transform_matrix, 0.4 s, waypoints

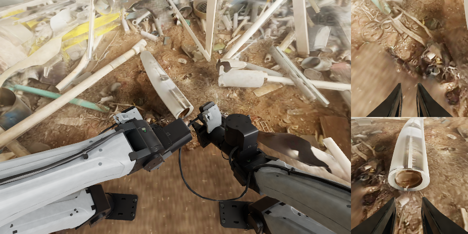R 280 -53 81, 69 57 -45, 63 -77 0, 34. L 213 136 98, 53 40 -75, 61 -79 1, 21. Camera 54 2 544, 45 4 -89, 5 -100 -1
right matrix: 0.344 0.635 0.692 0.280 0.283 -0.773 0.568 -0.053 0.895 0.000 -0.445 0.081; gripper: 0.034
left matrix: 0.589 0.612 0.528 0.213 0.461 -0.791 0.402 0.136 0.664 0.007 -0.748 0.098; gripper: 0.021

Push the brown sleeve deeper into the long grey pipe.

right matrix: 0.350 0.676 0.649 0.294 0.322 -0.737 0.594 -0.089 0.880 0.001 -0.476 0.107; gripper: 0.070
left matrix: 0.627 0.562 0.539 0.218 0.428 -0.827 0.365 0.156 0.651 0.002 -0.759 0.114; gripper: 0.070
